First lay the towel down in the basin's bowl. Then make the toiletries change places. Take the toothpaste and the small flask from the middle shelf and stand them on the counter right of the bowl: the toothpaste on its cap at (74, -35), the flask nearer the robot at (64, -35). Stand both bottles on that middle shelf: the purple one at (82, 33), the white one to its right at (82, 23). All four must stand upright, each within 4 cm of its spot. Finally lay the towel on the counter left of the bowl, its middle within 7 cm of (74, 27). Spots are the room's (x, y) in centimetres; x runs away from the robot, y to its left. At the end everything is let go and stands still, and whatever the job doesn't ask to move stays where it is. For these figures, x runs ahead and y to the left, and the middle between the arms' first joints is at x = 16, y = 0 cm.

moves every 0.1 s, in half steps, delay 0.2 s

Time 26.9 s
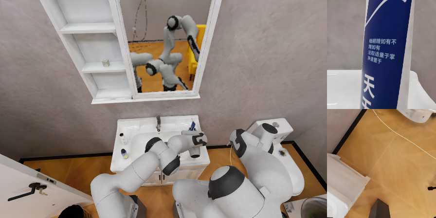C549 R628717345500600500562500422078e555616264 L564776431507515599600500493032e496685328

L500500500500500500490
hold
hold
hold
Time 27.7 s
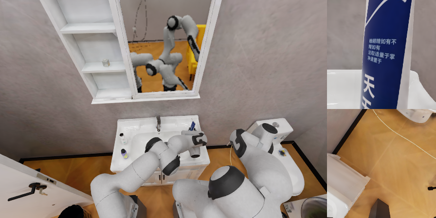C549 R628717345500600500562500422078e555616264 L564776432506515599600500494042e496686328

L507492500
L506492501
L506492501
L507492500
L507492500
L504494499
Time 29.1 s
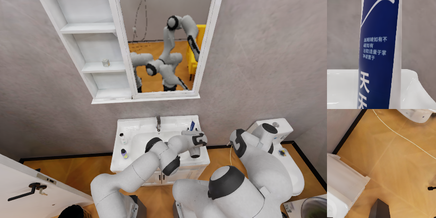C549 R628717345500600500562500422078e555616264 L565776431506514599600500493064e497685328

L499490471
L496480444
L492462427
L488452432500498500500
L478426456496494501500
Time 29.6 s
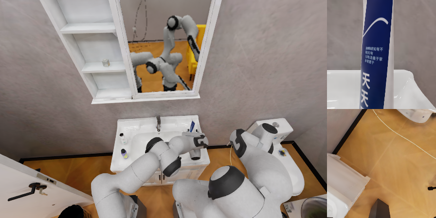C549 R628717345500600500562500422078e555616264 L565773425507514599600500493064e497679325

L477402468496492501500
L476382480496492501500
L474386484494492502500
L470394489494492502500
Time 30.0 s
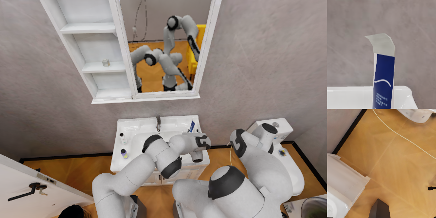C549 R628717345500600500562500422078e555616264 L562756416504515599600499496064e495662319

L469392491494492502500
L466392490496492501500
L463392490494492499500
L459396490493494500500
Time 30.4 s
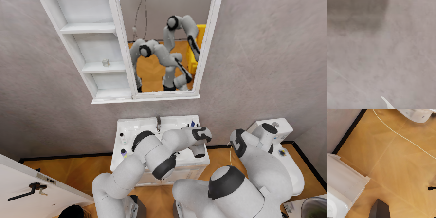C549 R628717345500600500562500422078e555616264 L556733415498518598600500502064e486644314

L455396493494494502500
L449398495494494502500
L449400495494494502500
L446402494493494500500
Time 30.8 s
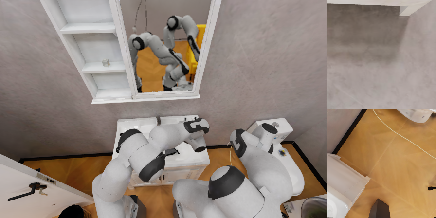C549 R628717345500600500562500422078e555616264 L548710414494521598600500506064e475631307

L442400495494494499500
L440406496494496499500
L436408497496496501500
L434408498494496502500
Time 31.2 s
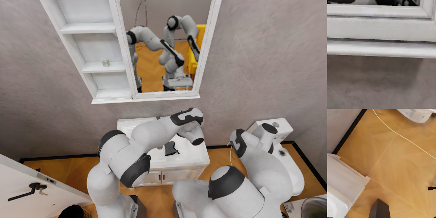C549 R628717345500600500562500422078e555616264 L537689414490524597599499511064e461621300

L433408496493496500500
L432412498493496500500
L427414498494496499500
L427420498494496499500
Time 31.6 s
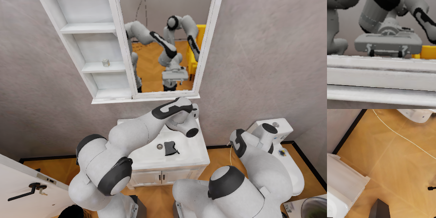C549 R628717345500600500562500422078e555616264 L524669414487527595599500514064e447615293

L426422497494496499500
L434436498494496502500
L447450499496498501500
L453460500496496501500
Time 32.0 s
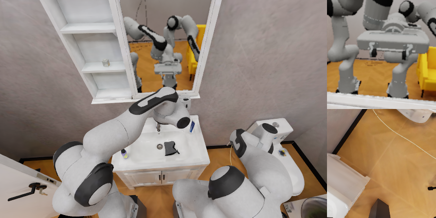C549 R628717345500600500562500422078e555616264 L508652414484529594598499517064e435613286

L450458499
L444454498496496501500
L446456497496498498500
L444460498494496499500
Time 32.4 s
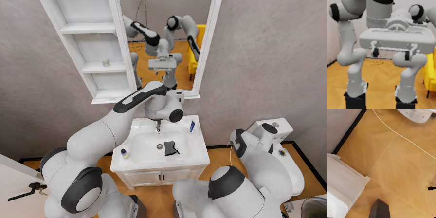C549 R628717345500600500562500422078e555616264 L498642414481531593598500520064e428613282

L446462500
L443462499496496501500
L443462499497496500500
L443464499497496500500
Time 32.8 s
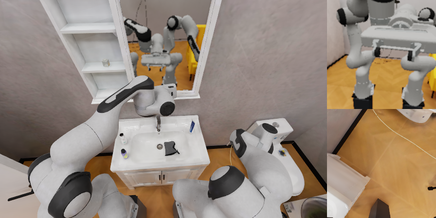C549 R628717345500600500562500422078e555616264 L486633415478533592597500523064e421613278

L443464499497496500500
L440466499496496501500
L438466500496496501500
L438468500496496498500
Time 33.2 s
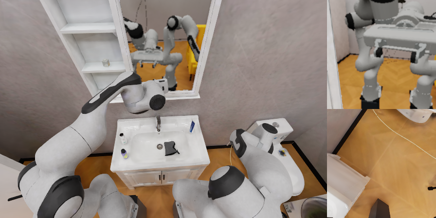C549 R628717345500600500562500422078e555616264 L473626415476535591596500526064e416614274

L438470500496496498500
L438470500496496501500
L438472500496494501500
L437474501497494500500
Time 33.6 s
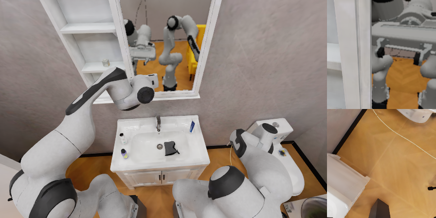C549 R628717345500600500562500422078e555616264 L460619415473537589596499530064e411615272

L437476501497496500500
L436476500497496500500
L436476500497496500500
L437478501497496500500
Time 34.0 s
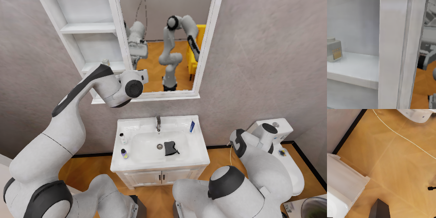C549 R628717345500600500562500422078e555616264 L447614416469538587594500534064e408617269

L435482502496496498500
L434482501496496498500
L434482501497496500500
L434484501497496500500
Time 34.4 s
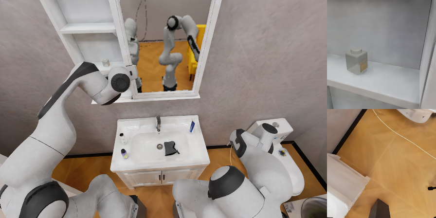C549 R628717345500600500562500422078e555616264 L433609416466540585593499538064e405618268

L435486502497496500500
L432486502497496500500
L434486501497496500500
L440488502497496500500
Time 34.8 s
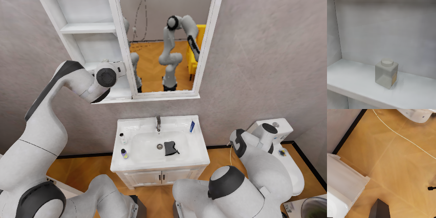C549 R628717345500600500562500422078e555616264 L418606417462541583591500541064e403619267

L451490501497496500500
L462492503
L481494501
L484494502499500498500
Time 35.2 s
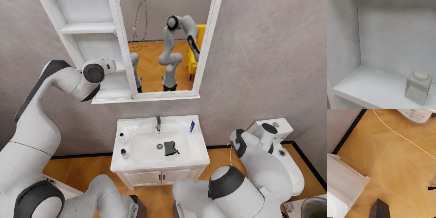C549 R628717345500600500562500422078e555616264 L406604417460543581589500545064e401620267

L483496500
L477496502498498501500
L484496502
L488496501
